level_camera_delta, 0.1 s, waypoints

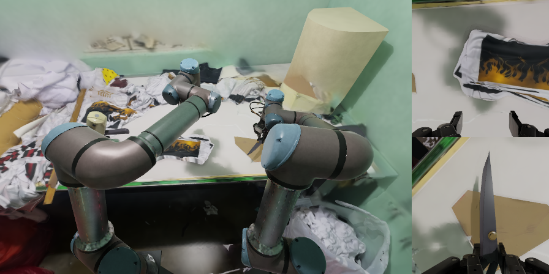R 300 842 687, -1 100 -1, -71 0 70, 26. L -70 689 736, 1 99 15, -100 1 1, 63. Camera 930, -2 76 65, 100 2 0

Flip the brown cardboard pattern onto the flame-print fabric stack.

R606453473501499500474 L601545514502502500501
